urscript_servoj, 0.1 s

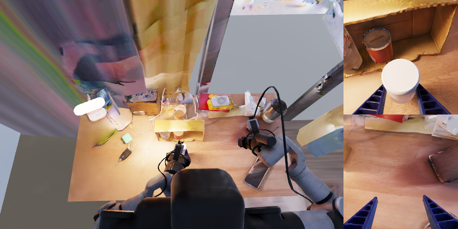R joints -9 -70 8 -127 -54 70 -59, 375 -319 178, 49 9 -87, 18 -98 0, 66. L joints -11 22 -55 -118 -24 66 37, 346 -3 94, 75 -26 -61, -29 -96 5, 42. Camera 67 40 1239, 39 1 -92, -2 -100 -2
servoj([-0.1487, -1.2169, 0.1445, -2.2123, -0.9359, 1.2292, -1.0256]) # right
rq_move(93) # right
servoj([-0.1995, 0.3776, -0.9681, -2.0620, -0.4191, 1.1509, 0.6424]) # left
rq_move(152) # left

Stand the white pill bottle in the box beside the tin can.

rq_move(94) # right
servoj([-0.3141, 0.2204, -0.9635, -1.8633, -0.3792, 1.1348, 0.6664]) # left
rq_move(255) # left
